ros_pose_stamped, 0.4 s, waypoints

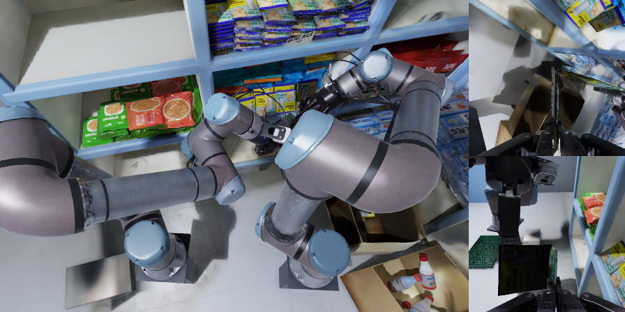R 412 -175 584, -25 73 -64, 96 29 -4, 3. L 318 -131 580, 16 -62 -77, 54 -60 59, 7. Camera -155 -2 1346, 48 3 -87, 5 -100 0
right_pose: {position: {x: 0.4121, y: -0.1754, z: 0.5844}, orientation: {x: -0.544, y: -0.723, z: -0.239, w: 0.353}}
right_gripper: {position: 0.0030}
left_pose: {position: {x: 0.3177, y: -0.1306, z: 0.5798}, orientation: {x: 0.894, y: 0.296, z: -0.022, w: 0.337}}
left_gripper: {position: 0.0069}

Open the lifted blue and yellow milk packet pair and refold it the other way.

right_pose: {position: {x: 0.4195, y: -0.1893, z: 0.5957}, orientation: {x: -0.544, y: -0.722, z: -0.239, w: 0.353}}
right_gripper: {position: 0.0001}
left_pose: {position: {x: 0.3101, y: -0.1179, z: 0.5671}, orientation: {x: 0.937, y: 0.086, z: 0.052, w: 0.334}}
left_gripper: {position: 0.0001}
